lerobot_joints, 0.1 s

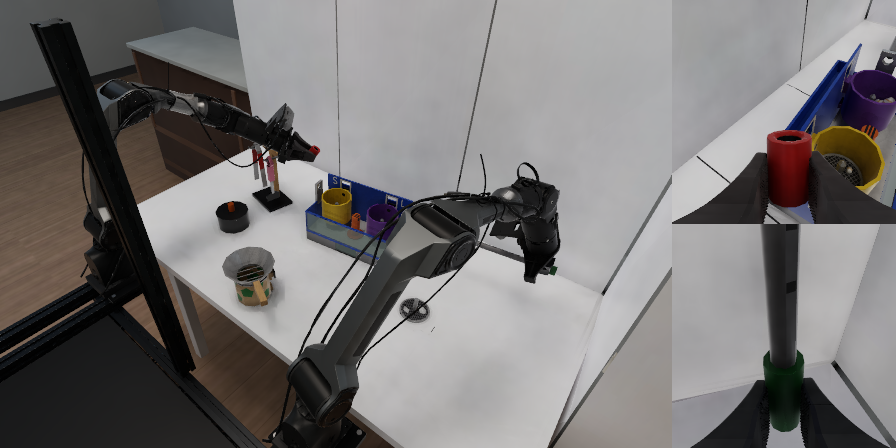R joints -15 128 -111 -10 52 -105, 522 -482 138, 37 -23 -90, 93 11 35, 20. L joints -4 107 -72 -86 41 111, 474 120 212, 55 -71 -44, -79 -61 0, 24. Camera -252 -534 764, 61 48 -63, 62 -78 0
{"right_j1.pos": -14.9, "right_j2.pos": 127.6, "right_j3.pos": -111.2, "right_j4.pos": -9.7, "right_j5.pos": 52.1, "right_j6.pos": -104.8, "right_grip.pos": 20, "left_j1.pos": -4.0, "left_j2.pos": 107.0, "left_j3.pos": -71.8, "left_j4.pos": -86.2, "left_j5.pos": 41.0, "left_j6.pos": 111.2, "left_grip.pos": 24}

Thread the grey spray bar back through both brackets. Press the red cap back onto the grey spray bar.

{"right_j1.pos": -14.8, "right_j2.pos": 127.5, "right_j3.pos": -111.5, "right_j4.pos": -9.3, "right_j5.pos": 52.0, "right_j6.pos": -105.0, "right_grip.pos": 0, "left_j1.pos": -3.7, "left_j2.pos": 106.9, "left_j3.pos": -71.7, "left_j4.pos": -87.0, "left_j5.pos": 41.3, "left_j6.pos": 112.0, "left_grip.pos": 0}
